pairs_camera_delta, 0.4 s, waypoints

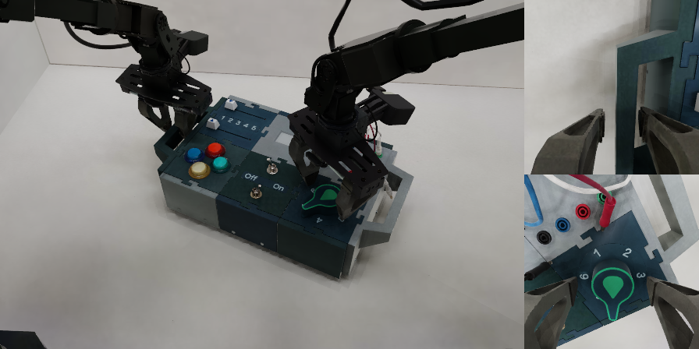R 91 29 663, 2 68 73, 53 62 -58, 71. L -146 -80 801, 6 60 80, 90 32 -31, 27. Camera 617, -2 -68 -74

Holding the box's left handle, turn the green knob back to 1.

R: position x=+0 y=-1 z=+0 rotation rx=-0.2 ry=+0.4 rz=-0.1 grip=-40 | L: position x=+1 y=+0 z=+0 rotation rx=+0.3 ry=+0.3 rz=+0.3 grip=-27
